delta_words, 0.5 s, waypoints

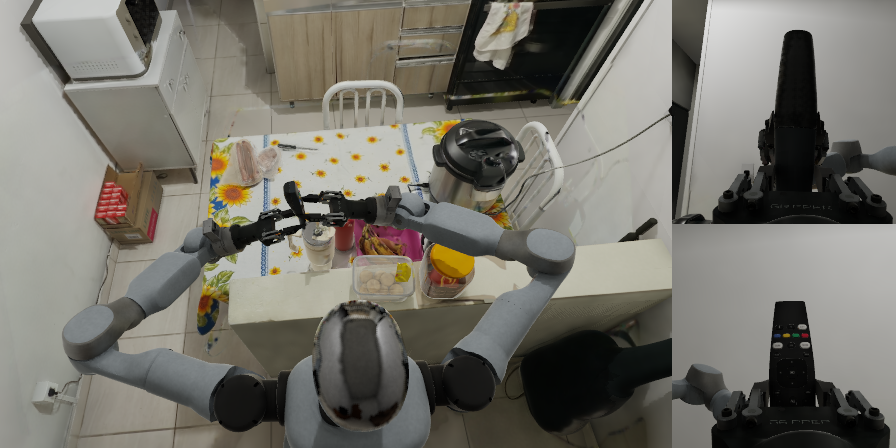R -104 837 550, -95 -29 -13, -13 -1 99, 45. L -107 891 551, 94 -32 11, 12 1 -99, 40. Camera 1229, -2 86 51, 100 2 0

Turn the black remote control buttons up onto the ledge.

R up 1 away 2 tipright 1 close 13 L right 0 tipaway 0 open 30
